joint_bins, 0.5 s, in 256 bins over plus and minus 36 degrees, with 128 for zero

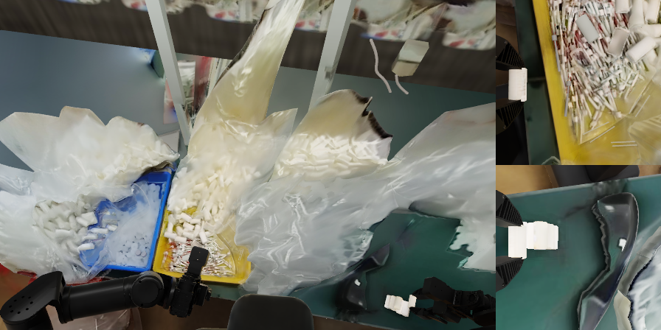R joints 70 -48 -62 -124 -7 12 78, 204 -476 86, 15 34 -93, 93 -38 1, 32. L joints 95 101 71 -152 133 25 72, 233 187 67, 23 -6 -97, -26 -97 0, 31. Camera 22 35 1252, 49 1 -87, 2 -100 0

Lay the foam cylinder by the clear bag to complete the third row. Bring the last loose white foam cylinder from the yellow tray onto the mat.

129 130 139 129 132 124 119 85 128 128 128 128 128 128 128 84
